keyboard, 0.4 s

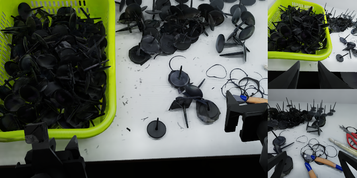R 233 698 353, -10 38 92, 99 -2 12, 99. L -117 645 232, 4 53 85, 99 -15 5, 35. Camera 780, 0 89 46, 100 0 0

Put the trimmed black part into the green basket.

L> d56 f7 w12 k5 e8 j4
